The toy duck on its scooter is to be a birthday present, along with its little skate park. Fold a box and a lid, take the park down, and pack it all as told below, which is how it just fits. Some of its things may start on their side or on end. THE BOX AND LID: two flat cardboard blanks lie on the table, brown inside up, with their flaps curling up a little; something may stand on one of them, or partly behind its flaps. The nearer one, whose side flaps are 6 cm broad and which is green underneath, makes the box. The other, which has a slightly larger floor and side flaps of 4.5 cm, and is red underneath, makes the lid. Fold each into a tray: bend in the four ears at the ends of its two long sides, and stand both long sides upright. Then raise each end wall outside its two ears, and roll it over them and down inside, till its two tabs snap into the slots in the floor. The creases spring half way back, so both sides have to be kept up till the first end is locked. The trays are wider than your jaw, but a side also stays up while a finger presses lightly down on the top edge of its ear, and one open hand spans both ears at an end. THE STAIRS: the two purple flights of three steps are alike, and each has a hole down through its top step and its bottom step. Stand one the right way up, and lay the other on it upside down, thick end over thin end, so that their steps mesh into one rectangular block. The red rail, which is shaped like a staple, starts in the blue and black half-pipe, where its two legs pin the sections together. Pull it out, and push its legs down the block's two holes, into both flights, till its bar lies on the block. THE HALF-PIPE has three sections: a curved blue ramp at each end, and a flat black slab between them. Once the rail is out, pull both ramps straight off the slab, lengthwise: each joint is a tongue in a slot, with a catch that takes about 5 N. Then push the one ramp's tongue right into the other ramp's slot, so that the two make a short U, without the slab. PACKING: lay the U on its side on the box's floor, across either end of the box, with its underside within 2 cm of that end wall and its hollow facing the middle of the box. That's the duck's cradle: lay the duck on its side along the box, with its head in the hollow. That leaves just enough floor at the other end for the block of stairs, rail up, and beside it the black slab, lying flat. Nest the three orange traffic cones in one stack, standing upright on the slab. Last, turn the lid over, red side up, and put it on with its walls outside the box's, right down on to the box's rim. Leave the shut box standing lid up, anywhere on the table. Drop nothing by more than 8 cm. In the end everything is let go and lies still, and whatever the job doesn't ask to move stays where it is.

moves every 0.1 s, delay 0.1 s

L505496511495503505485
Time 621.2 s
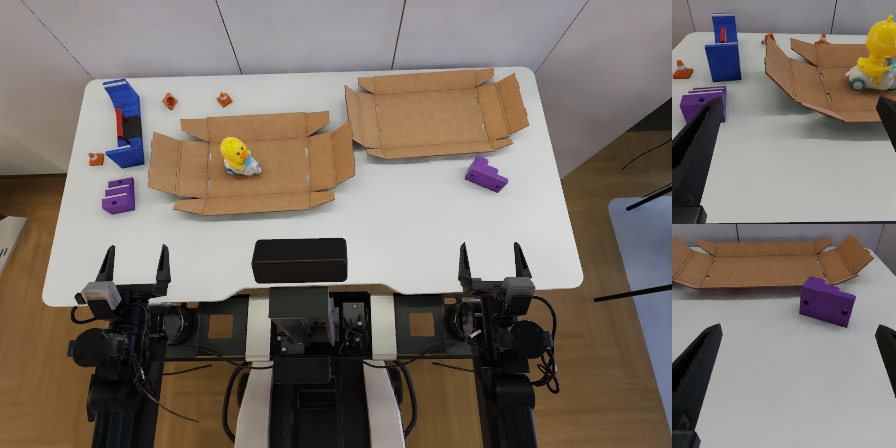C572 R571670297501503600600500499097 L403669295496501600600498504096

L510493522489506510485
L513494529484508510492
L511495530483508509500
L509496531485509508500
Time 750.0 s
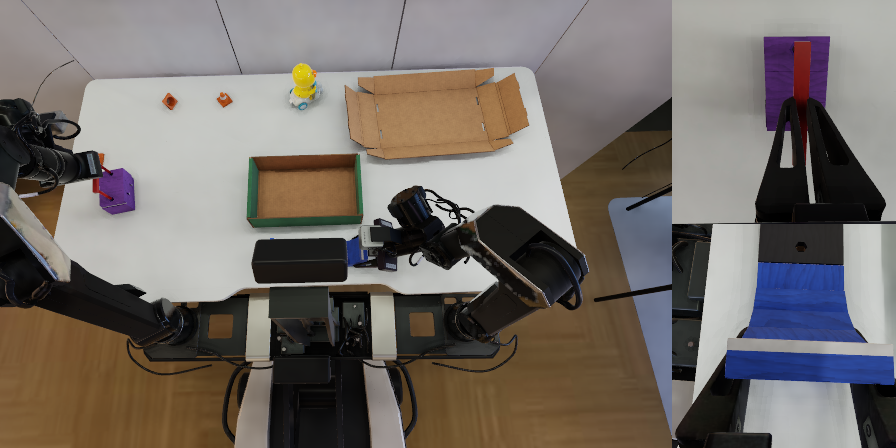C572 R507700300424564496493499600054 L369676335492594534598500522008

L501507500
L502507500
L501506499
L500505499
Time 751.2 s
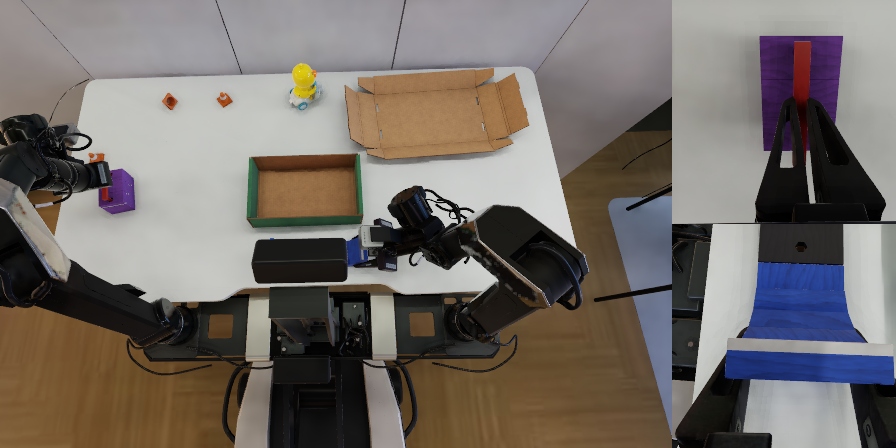C572 R507700300424564496493499600054 L369685335492594535598500522008

L501508500
L501508500
L501510500
L501509500
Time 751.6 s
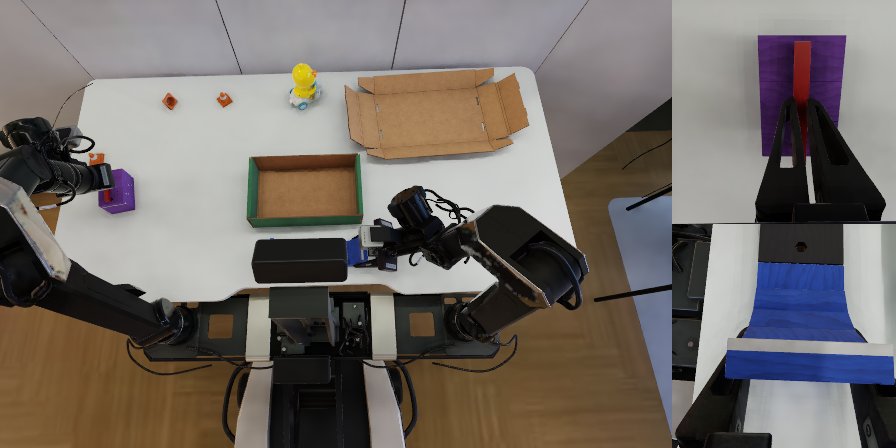C572 R507700300424564496493499600054 L369687335492593535598501522008

L501507500
L501503500
L501502500
L501502500
L501502500
L501502500
L501502500
L501502500
L501502500500500499518
L501502499500500499518
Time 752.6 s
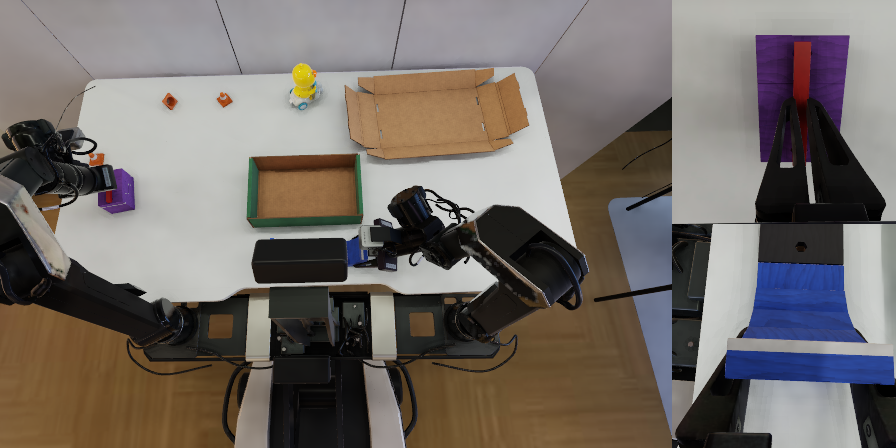C572 R507700300424564496493499600054 L369689335492593535598500521010

L501501499499500500514
L499498500
L499498500
hold
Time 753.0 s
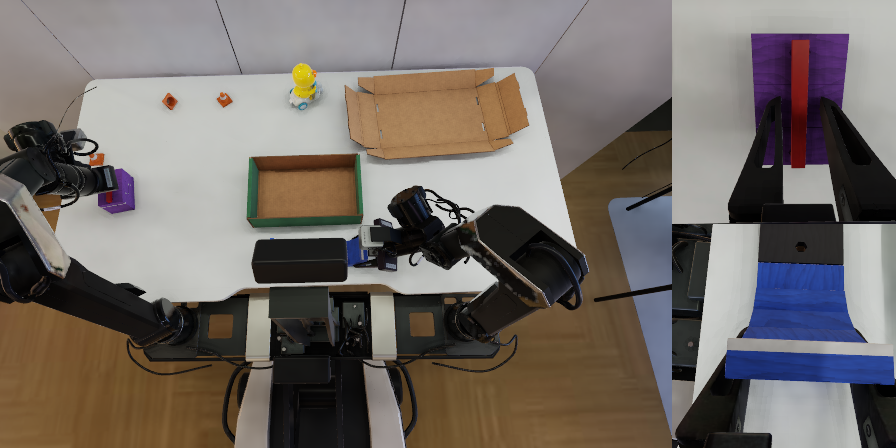C572 R507700300424564496493499600054 L369690335493594534598499521025

hold
hold
hold
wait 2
L506480492501500500540
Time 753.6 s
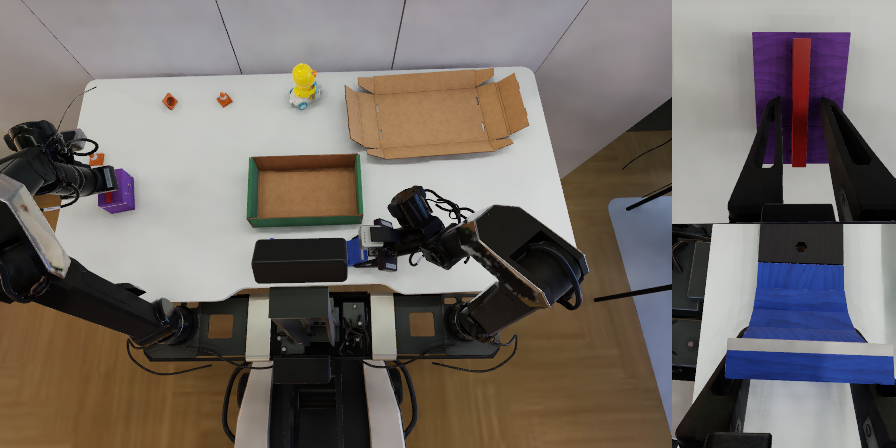C572 R507700300424564496493499600054 L369690335493594534598500521025

L512460484501501500540
L520458484505506500540
L527469487508510499524
L533479485506511498512
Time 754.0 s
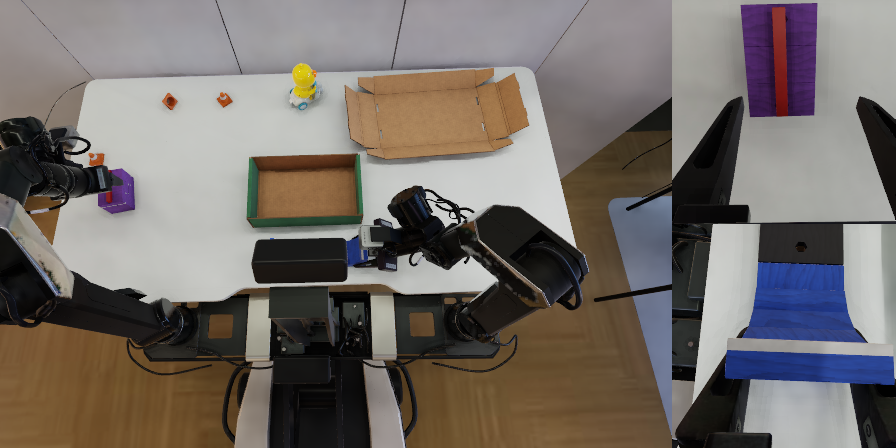C572 R507700300424564496493499600054 L374679330495593536599499517076

L521488490504507499500
L522492489504508499500
L528495484505510498500
L533494480505512498500
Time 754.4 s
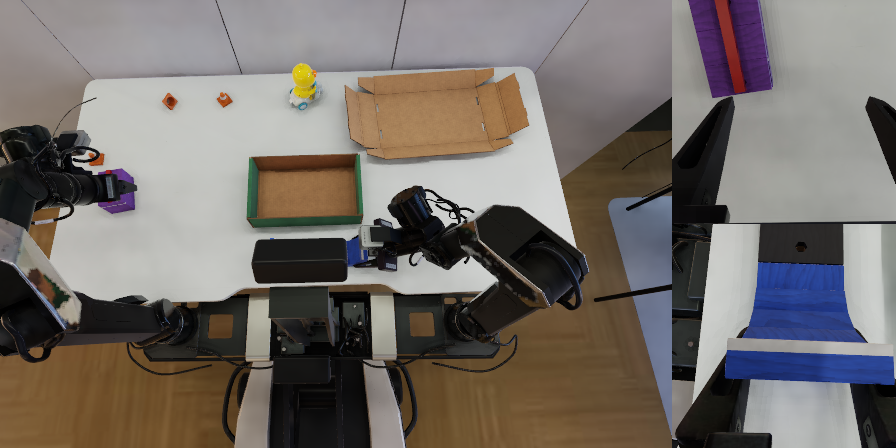C572 R507700300424564496493499600054 L384675326502591541600496505083

L533494479506513498500
L533496479506514498500
L529498480505512498500
L530498481506513498500
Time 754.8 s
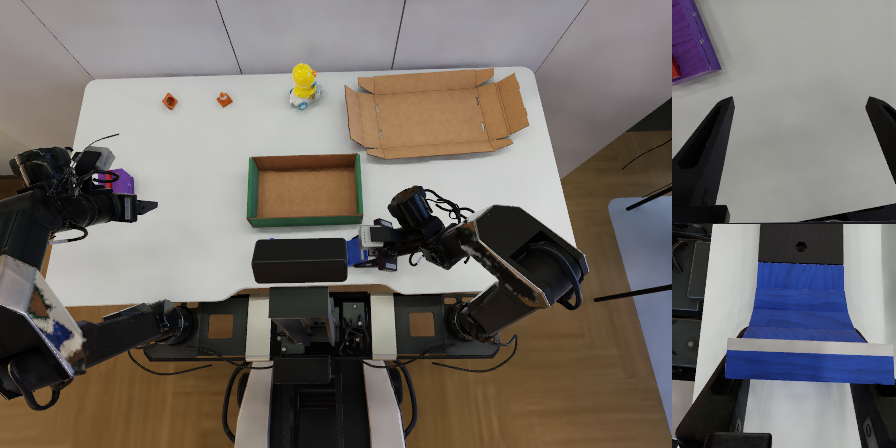C572 R507700300424564496493499600054 L396674318512588545599493488083

L533498481506516498500
L524499485505512499500
L524499488504513498500
L529499488505517497500
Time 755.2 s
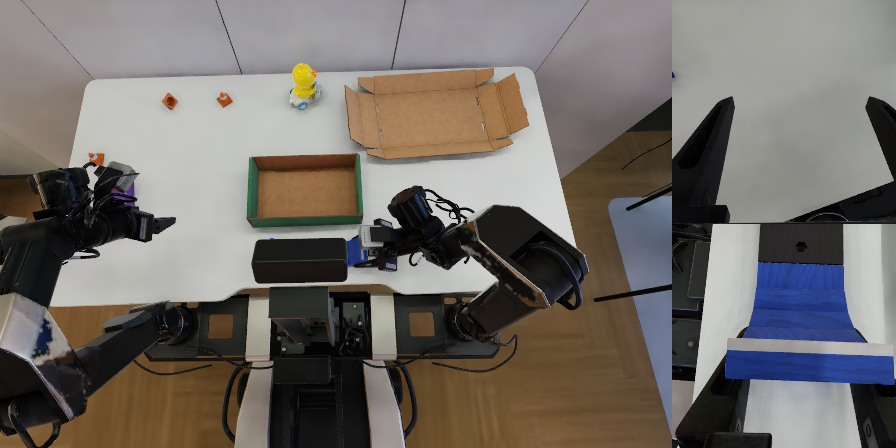C572 R507700300424564496493499600054 L407673312522585548595493470083

L532499487505519497500
L531499488505519498500
L531499490504520498500
L531499491504520497500
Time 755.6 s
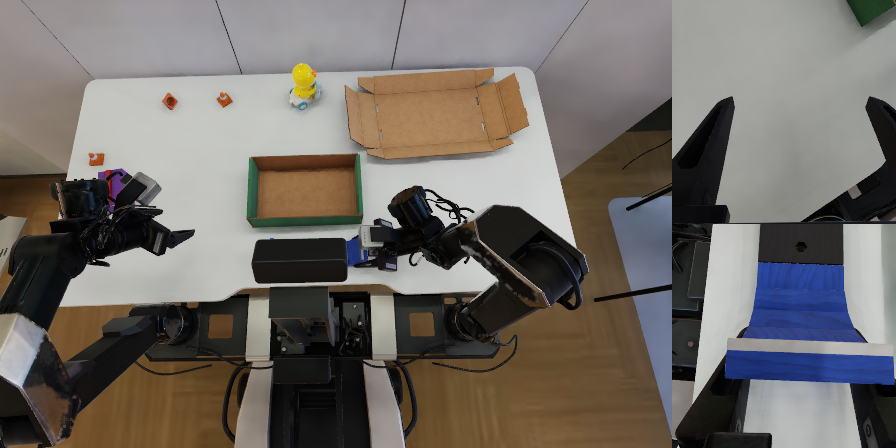C572 R507700300424564496493499600054 L419673309536582545584493447083

L530500492504520497500
L530500492504520497500
L530501492503519496500
L530502492503519496500
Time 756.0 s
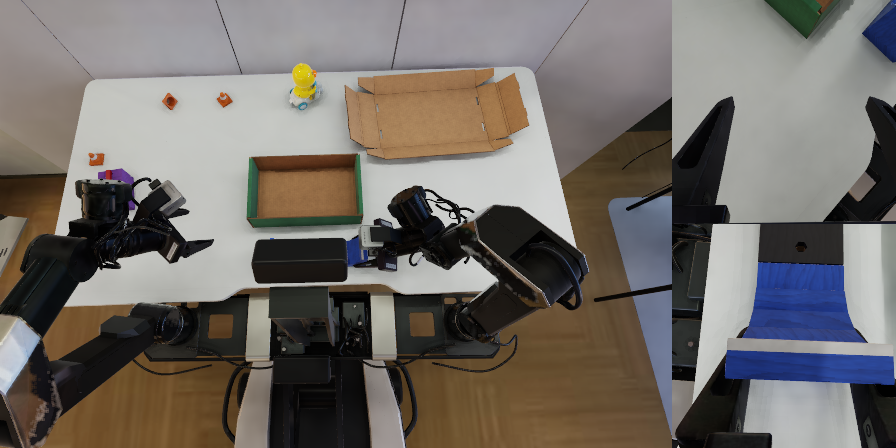C572 R507700300424564496493499600054 L431672306550577539567494426083

L529505491502520497500
L530507490502520497500
L530513490502519496500
L530517489502520496500
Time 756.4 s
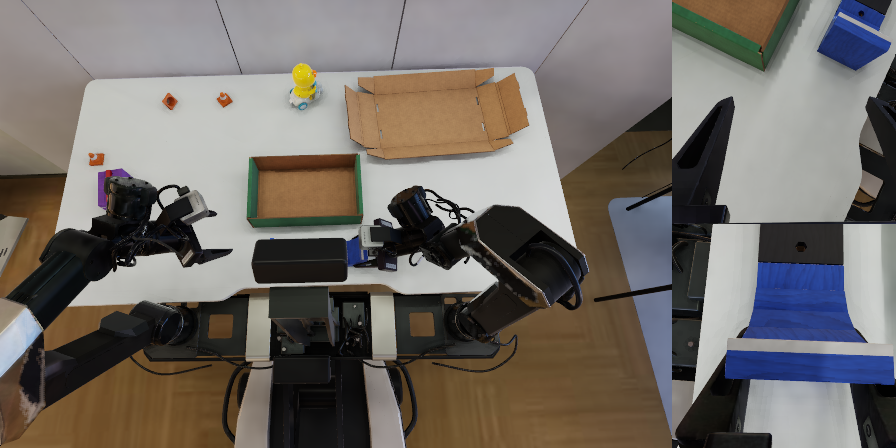C572 R507700300424564496493499600054 L443673304562573528545495411083

L527524488502518496500
L523526489501515496500
L518524489500512497500
L514520492500510498500
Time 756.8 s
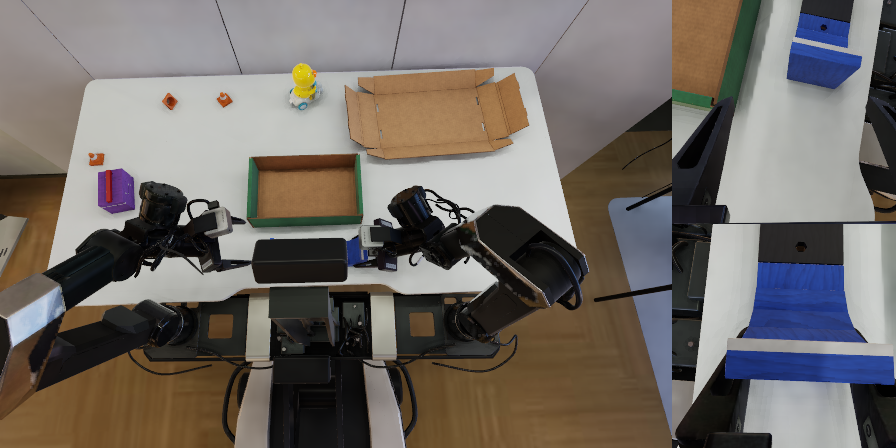C572 R507700300424564496493499600054 L453681300571568516524498403083

L511517493500508498500
L508515494500506499500
L507513495500505499500
L506510495499505499500
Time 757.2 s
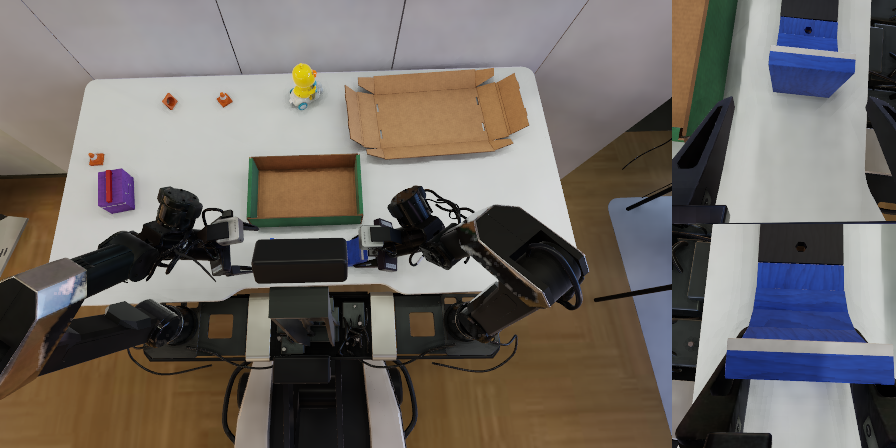C572 R507700300424564496493499600054 L457686299574566510514499401083

L505509496499504499500
L504508496500503499500
L504508496500504499500
L505508496500504499500
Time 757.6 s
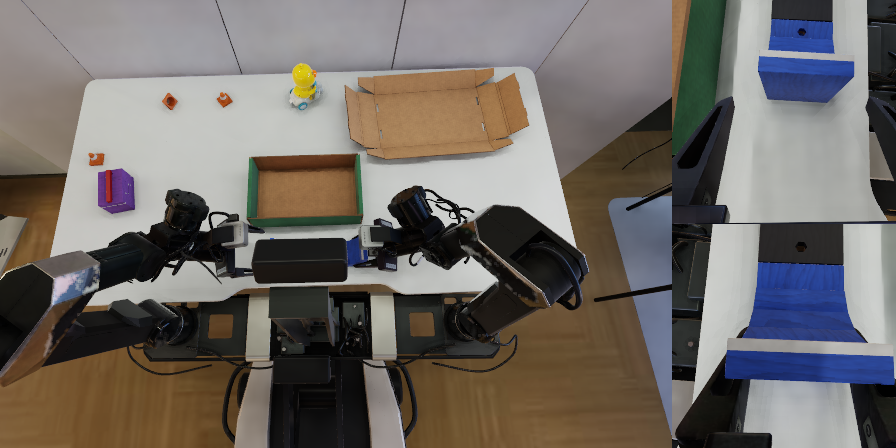C572 R507700300424564496493499600054 L459689298576565507510500400083

L504506497
L501503497
L500501498
hold
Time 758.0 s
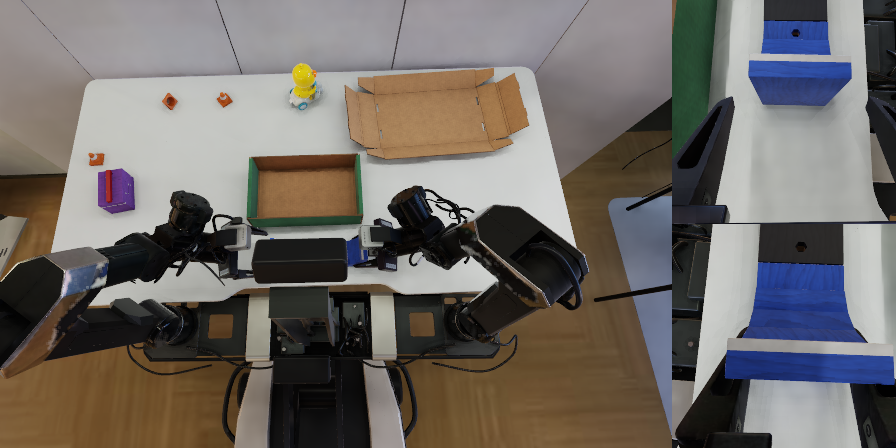C572 R507700300424564496493499600054 L460691297576564506507501400083

hold
L506507500499501499500
L511514501499502499500
L513518500499503501500
L511516499498502501500
L510513499499502501500
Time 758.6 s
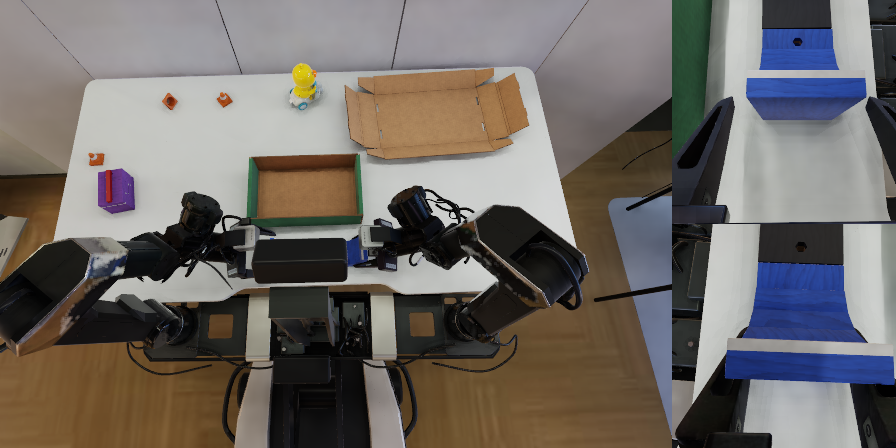C572 R507700300424564496493499600054 L464694298577563504505501400083

L505508499
L505507499
L505506500
L506507499499501500500
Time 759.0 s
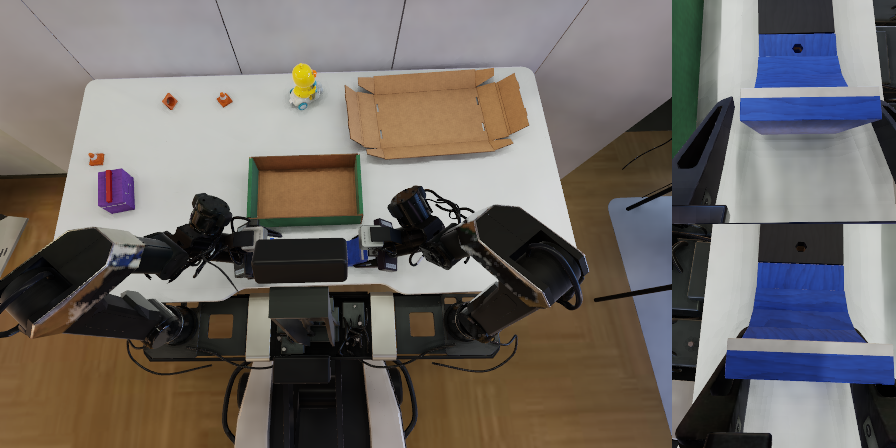C572 R507700300424564496493499600054 L467697298577564503503500400083

L505507499
L505507499
L505506499499501501500
L503504499500501501460
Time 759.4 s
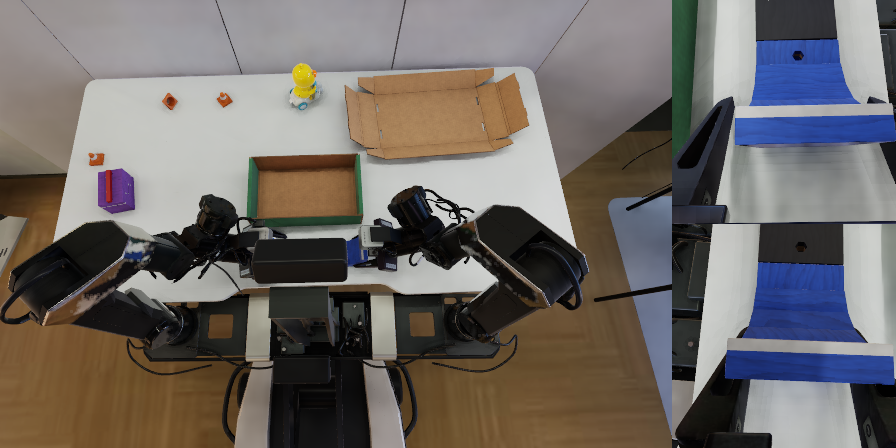C572 R507700300424564496493499600054 L469699298577563502502500400083

L501502500500500500460
L500501501500500500460
L500501500500500500460
L500501500500500500460
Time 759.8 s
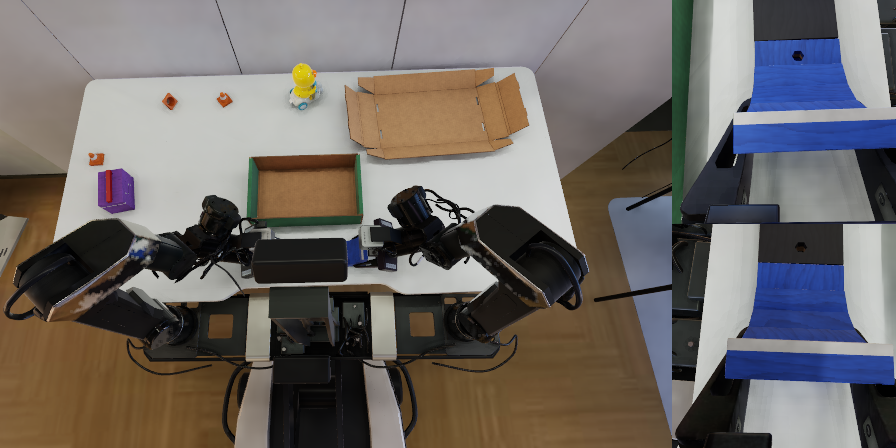C572 R507700300424564496493499600054 L469700298577564501502500400055

L500501500500500500460
hold
hold
hold
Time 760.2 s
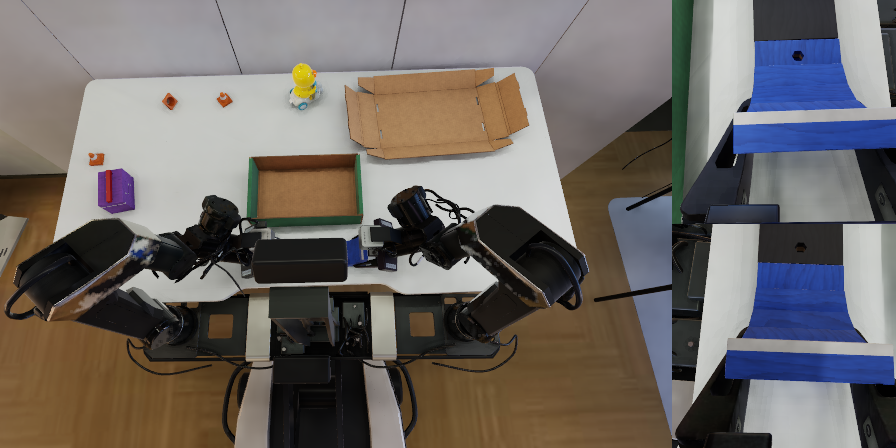C572 R507700300424564496493499600054 L470700298577563501502500400054

hold
R504500500 L496500500
R508500500 L492500500
R511500500 L489500500
R512501499 L487501500
R510501499 L488501499
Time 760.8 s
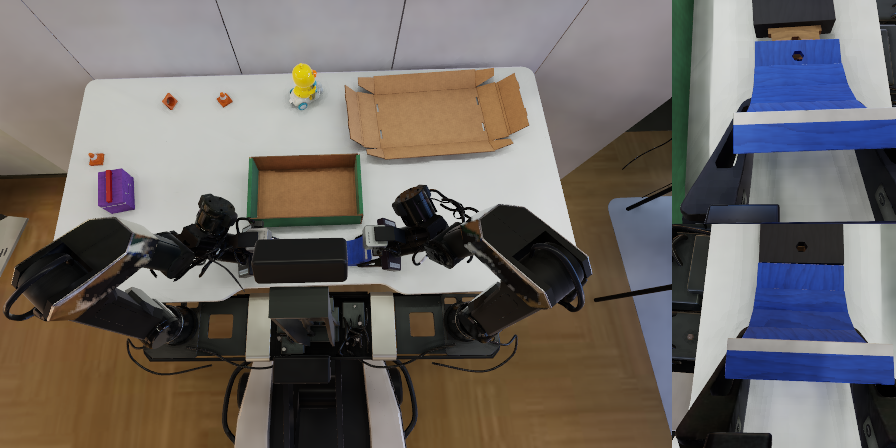C572 R509700300423564496493498600054 L468700298578563501501500400054

R509500499 L489501499
R509500499 L489501499
R509500499 L489501499
R507500500 L491501499
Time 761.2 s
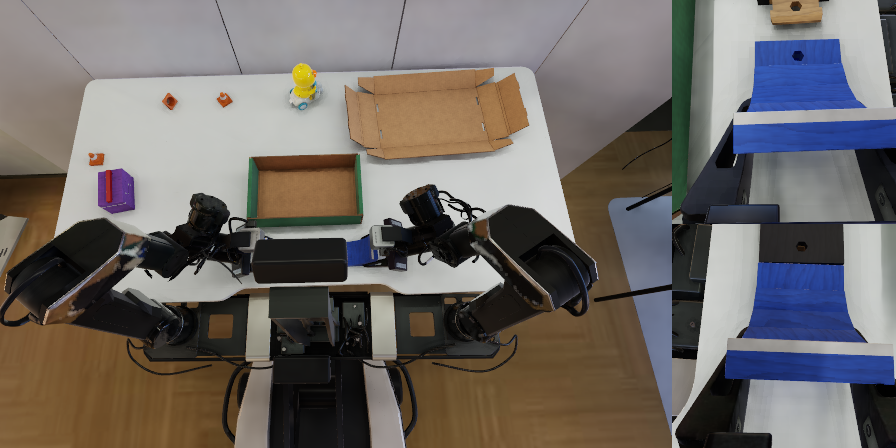C572 R513700300424564496493498600054 L464700298578563501501500400054

R504500500 L494501498
R502500500 L496501498
L497501498
L498501498
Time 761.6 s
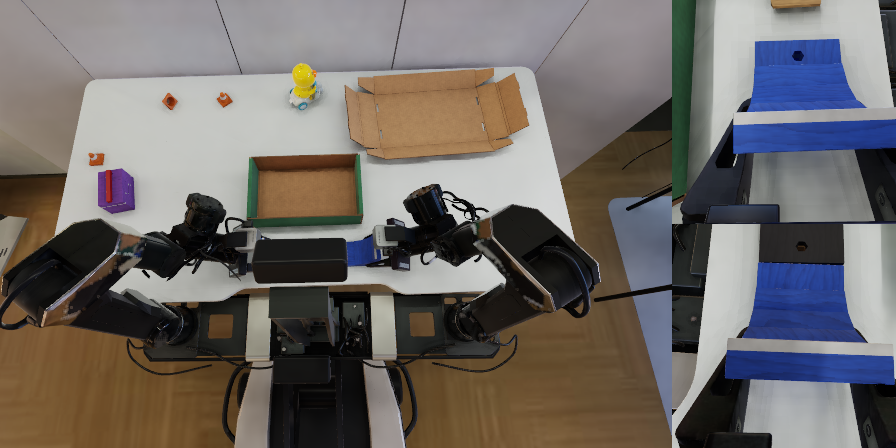C572 R514700300424564496493499600054 L463700298578563501501500400054

L498501498
L498501498
L498501499
L498501499
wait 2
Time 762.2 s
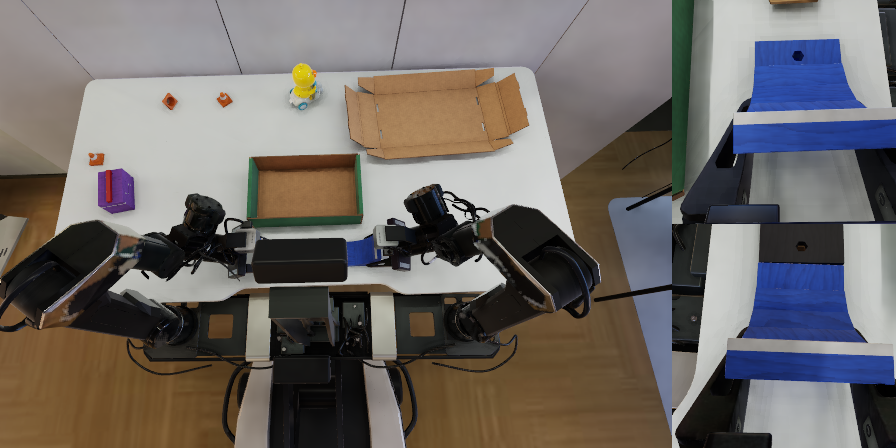C572 R514700300424564496494499600054 L463700298577563501502500400054

hold
L500500500500500501524
L500500500500500501524
L501499501500500500519
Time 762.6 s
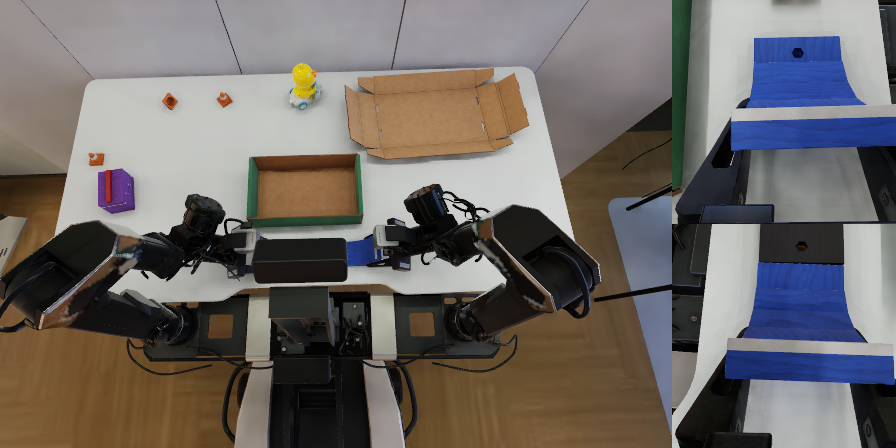C572 R514700300424564496494499600054 L462700297576565501502499400066

L503497503
L503498502
L502498501
hold
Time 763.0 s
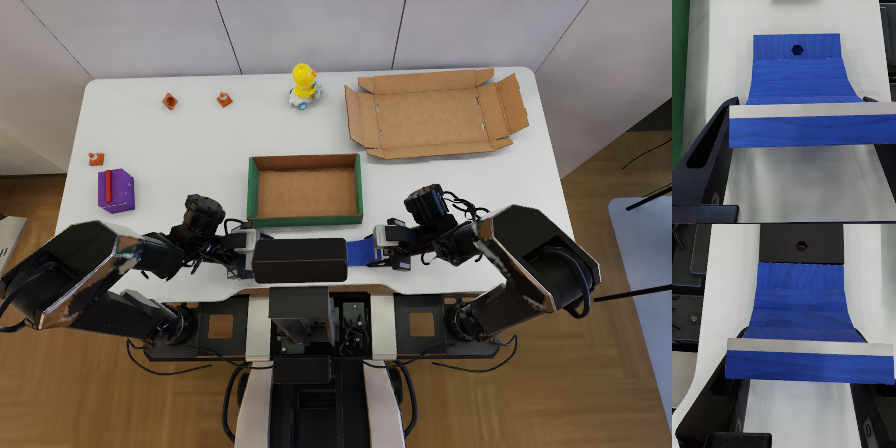C572 R514700300424564496494499600054 L462700297576565501502499400077

hold
hold
L504481500500500502507
L507462500500500504507
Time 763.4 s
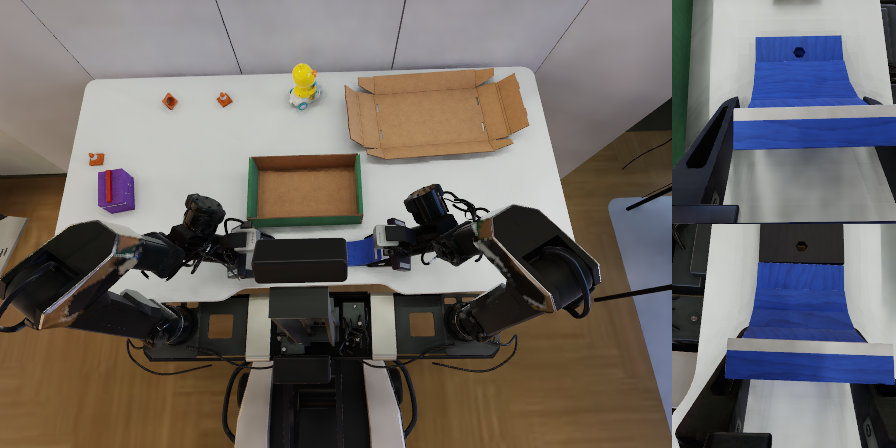C572 R514700300424564496494499600054 L462700297576566500502498400078

L519451503503501507500
L526453503504501512500
L534465501503501513500
L537476500501501512500
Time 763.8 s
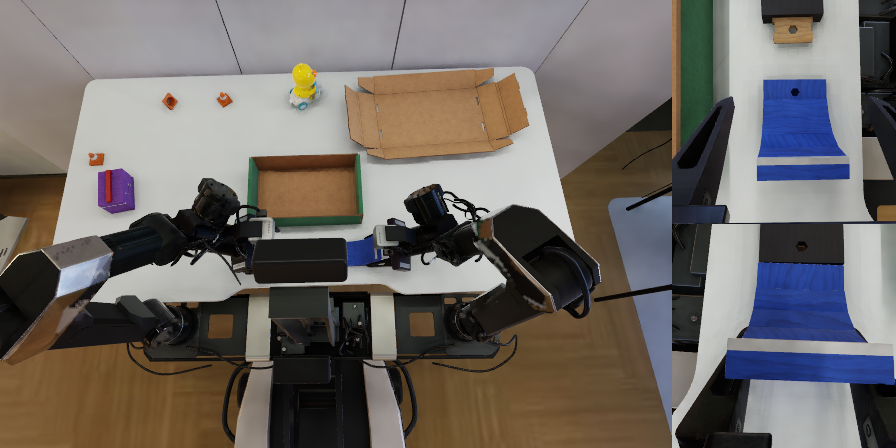C572 R514700300424564496494499600054 L468685298565576502504499400083

L529488499500502510500
L529501499500501511500
L529509500499500512500
L529511499499501511500
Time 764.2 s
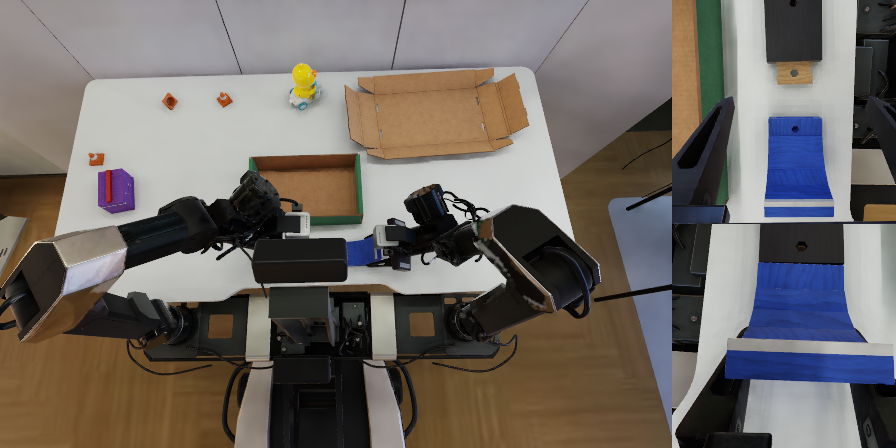C572 R514700300424564496494499600054 L480680299553585502504500400083

L517509500499501507500
L513510499499501506500
L511512500500500507500
L512512500500500506500
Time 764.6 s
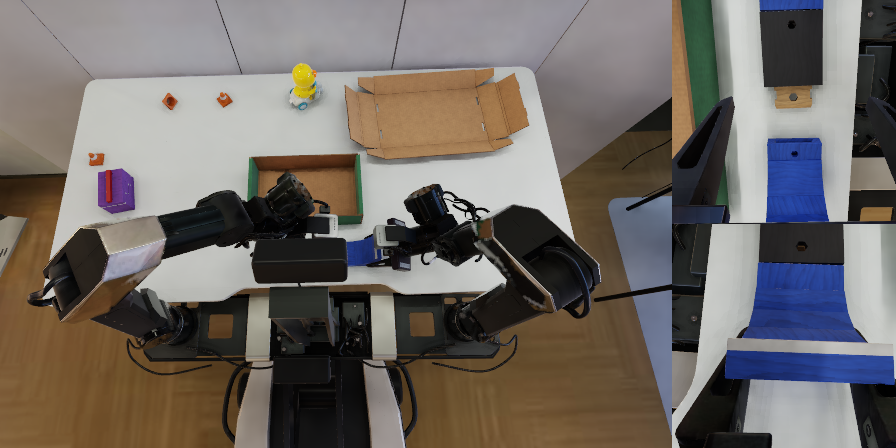C572 R514700300424564496494499600054 L487683299544590501504500400083

L509511500499500505500
L507509500500500504500
L506508500500500504500
L506507499500500504500
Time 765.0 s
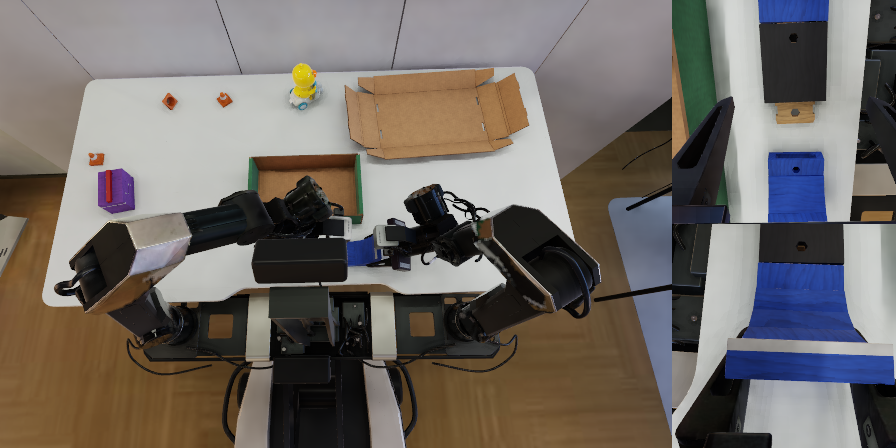C572 R514700300424564496494499600054 L490686299539592501503500400083

L506507500500499504500
L506507500500499503500
L503505500
L501503500
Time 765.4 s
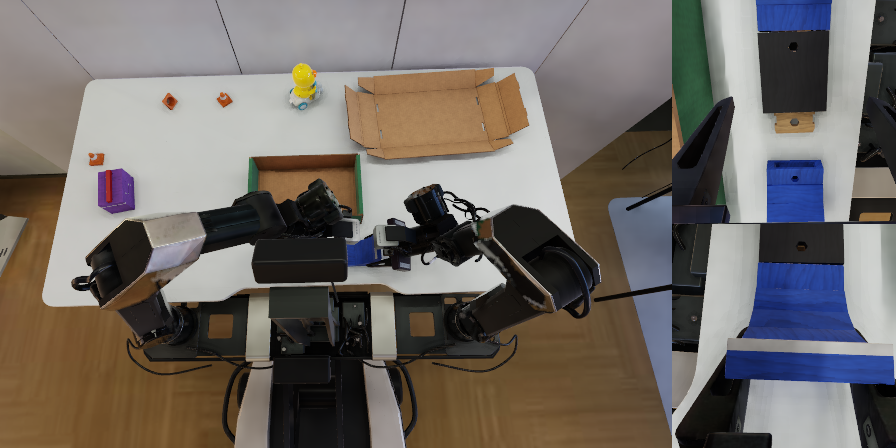C572 R514700300424564496494499600054 L492688299536593501504500400083

hold
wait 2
L502510501
L504519501
L504523500499499502500
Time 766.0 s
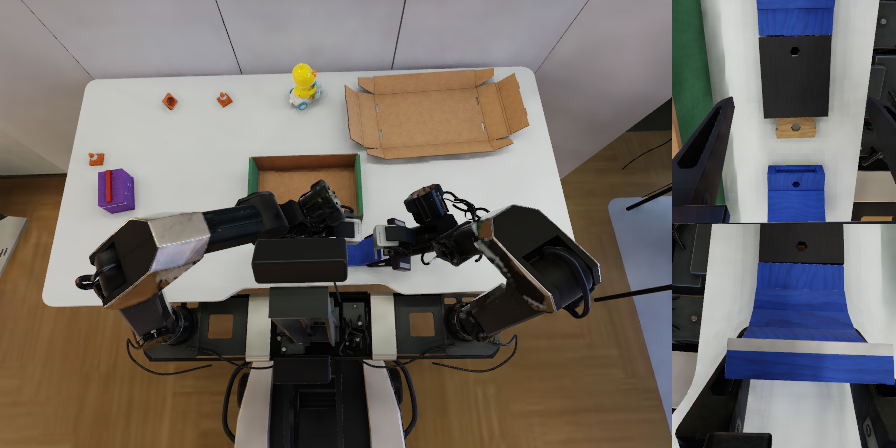C572 R514700300424564496494499600054 L493690299536593502504500400083

L503521499
L503517500
L501511500
L501509500
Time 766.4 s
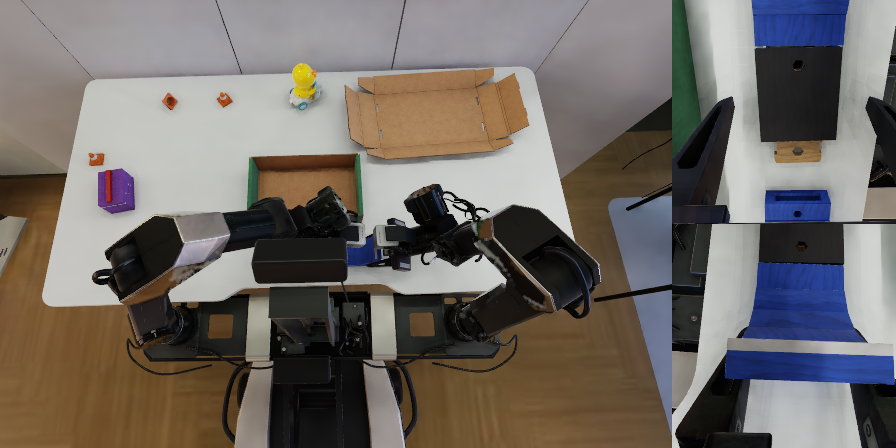C572 R514700300424564496494499600054 L495697299535594501505499400083

L502508500500499500500
L501509500
L501509500
L501509500
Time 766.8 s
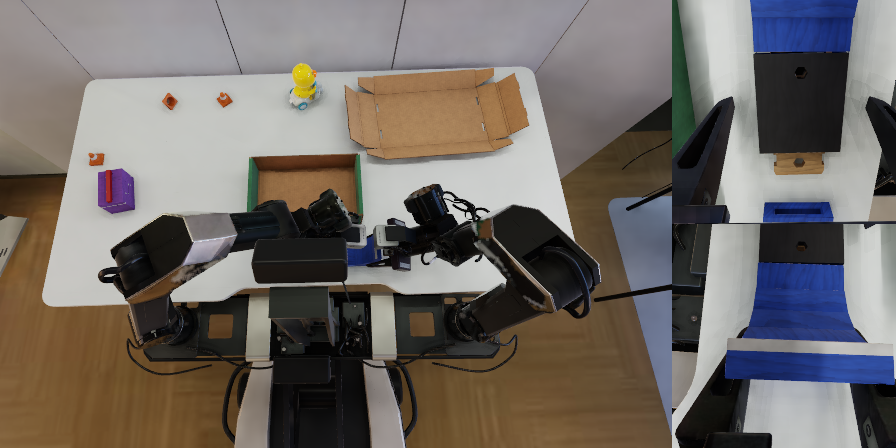C572 R514700300424564496494499600054 L496699300535594501506499400083

L501509500
L500506500500499501460
L500503500500499501460
L500501499500500500460
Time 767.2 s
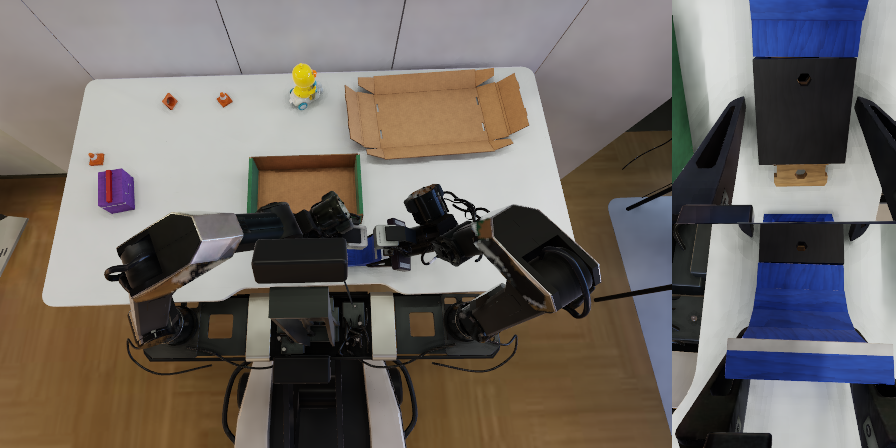C572 R514700300424564496494499600054 L496702300534594501507499400061

L500501500500500500460
L500501500500500500460
L500501500500500500460
hold
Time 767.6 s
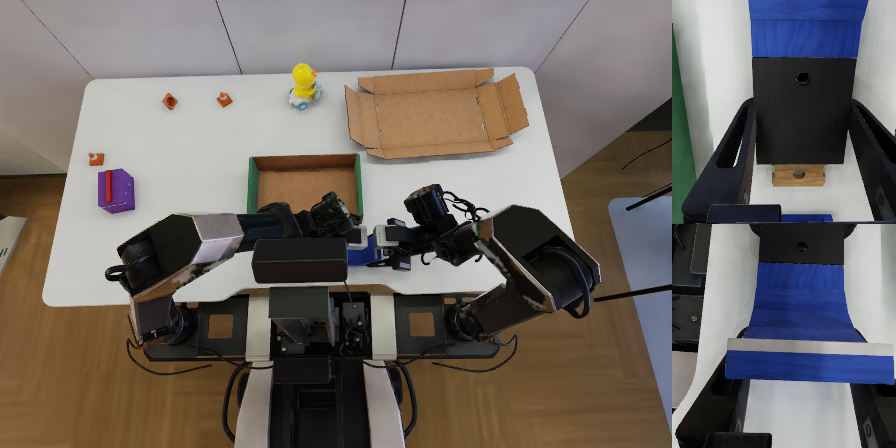C572 R514700300424564496494499600054 L496702300534594501507499400054

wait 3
R504500500 L498500500
R508500500 L496501500
R510501500 L494500499
R510501500 L491500499
R509501500 L490500499
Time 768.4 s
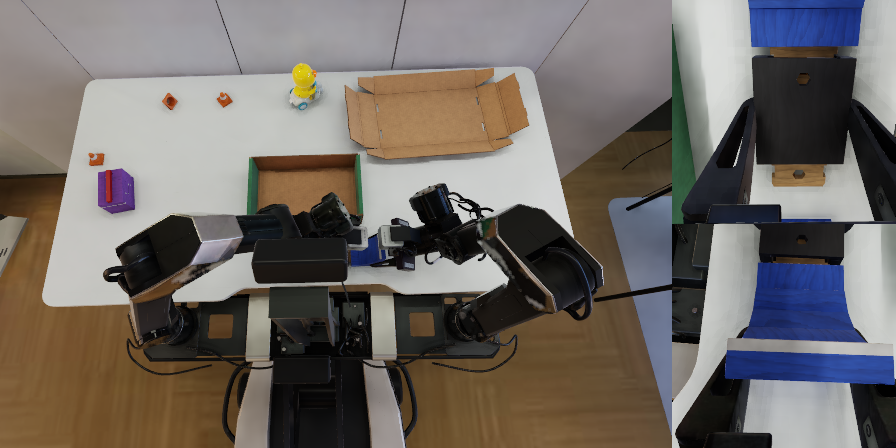C572 R516699300423564496493498600054 L497702299536593502506500400054

R509501501 L490501499
R509501501 L491500500
R507500502 L492500500
R504500502 L494500500
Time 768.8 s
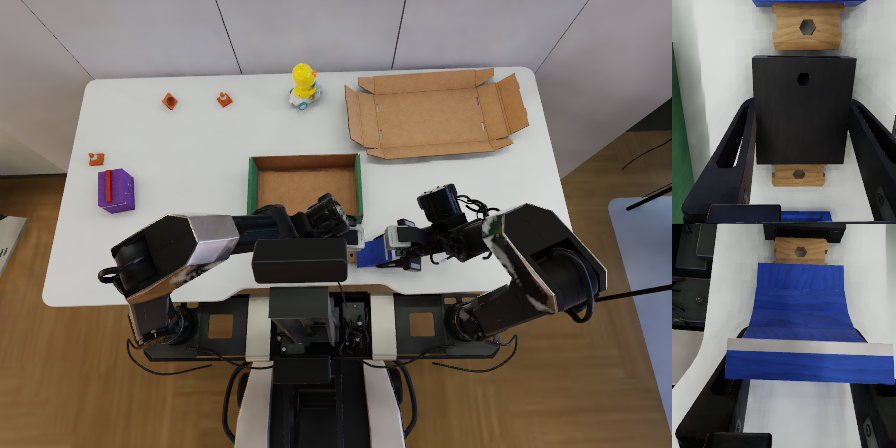C572 R520700300423564495493499600054 L495702299535593502506499400054

R502501502 L495500500
R500501502 L496500500
R500501502 L496500501
R500500502 L496500501
L497500500
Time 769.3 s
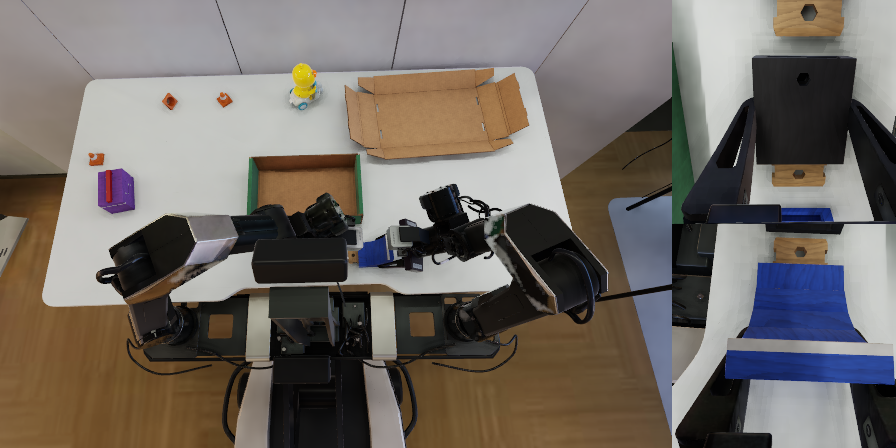C572 R520700300423564495493499600054 L494702299535594502506499400054

hold
hold
hold
hold
hold
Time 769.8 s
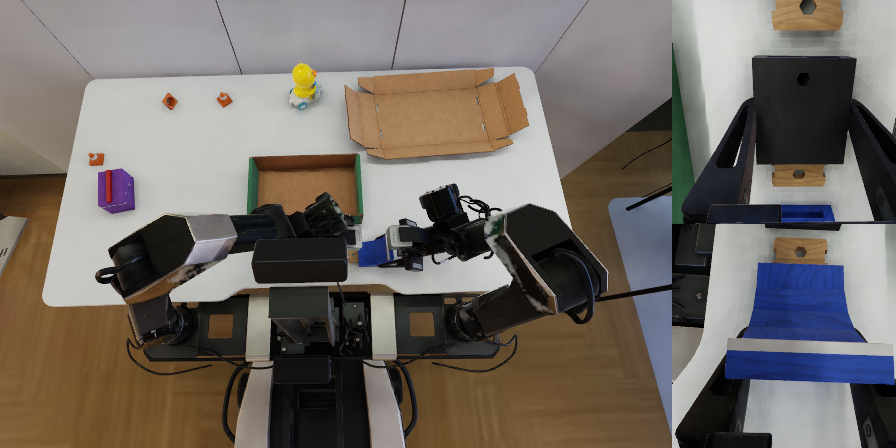C572 R520700300423564496493499600054 L493702299535594501506499400054

hold
L500476500
L500452500
L498440512501500497490
L493441523502500494490
L484464529501500496490
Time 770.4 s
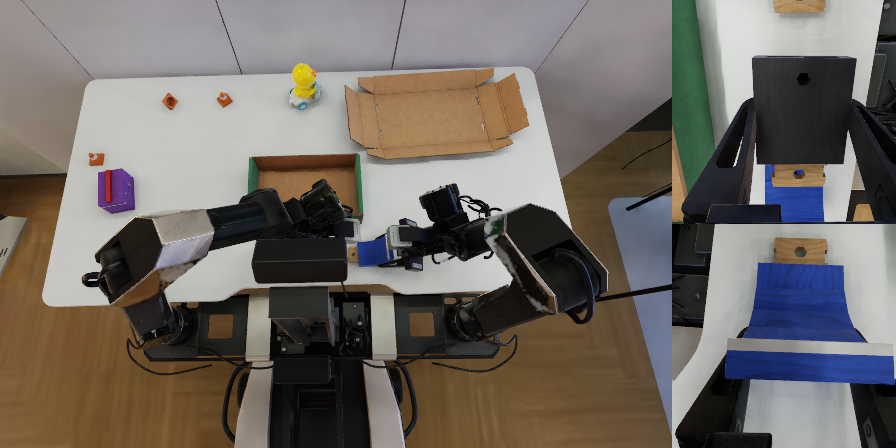C572 R520700300424564496493499600054 L490688300531595500506498400054

L482482531501500497490
L479493531
L487495522
L487496522501500498490
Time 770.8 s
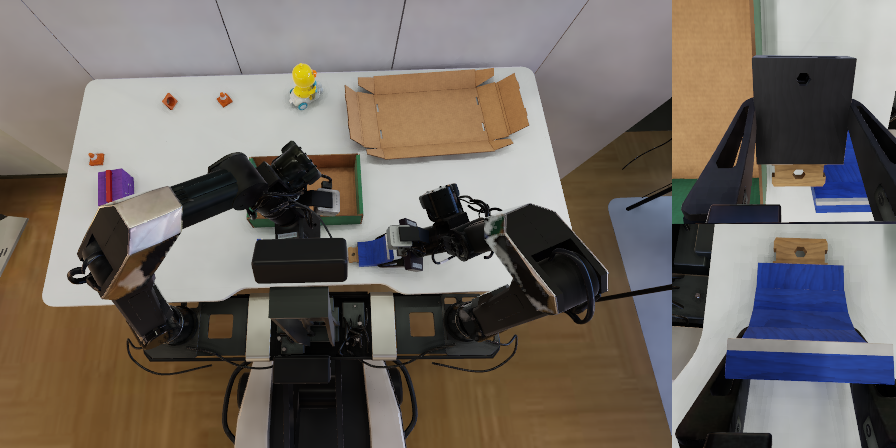C572 R520700300424564496493499600054 L481682311532595500506498400054

L484497525501502498490
L481497529
L486497523
L491501519
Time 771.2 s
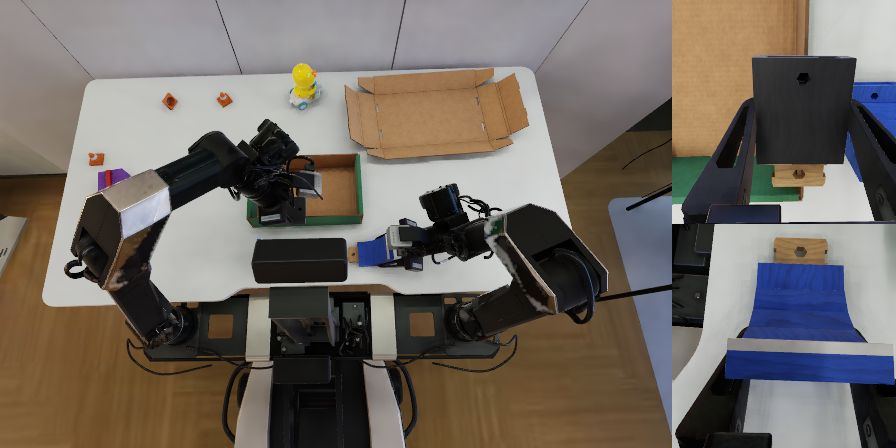C572 R520700300424564496493499600054 L473681319532595500504499400054

L492503516
L493504515
L495503512
L497502510
